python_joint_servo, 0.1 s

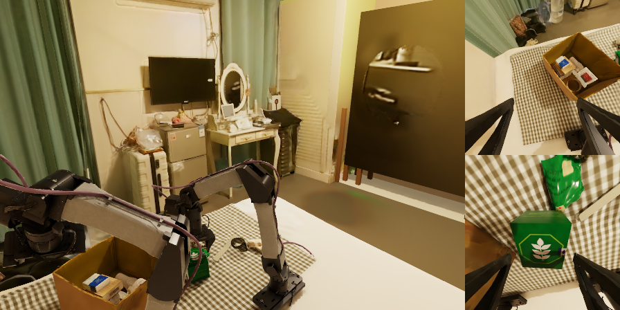R joints 26 101 74 -64 0 50, 281 -92 101, -1 0 -100, -40 -92 1, 89. L joints 45 73 100 -88 30 54, 230 340 361, 65 -6 -76, -25 -96 -13, 89. Camera -439 409 772, 68 -66 -32, -69 -72 0
right.servo_j([0.455, 1.757, 1.294, -1.118, -0.006, 0.864])
right.gripper.move(0.089)
left.servo_j([0.782, 1.278, 1.737, -1.533, 0.524, 0.946])
left.gripper.move(0.089)

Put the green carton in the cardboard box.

right.servo_j([0.456, 1.780, 1.252, -1.050, -0.006, 0.867])
left.gripper.move(0.090)
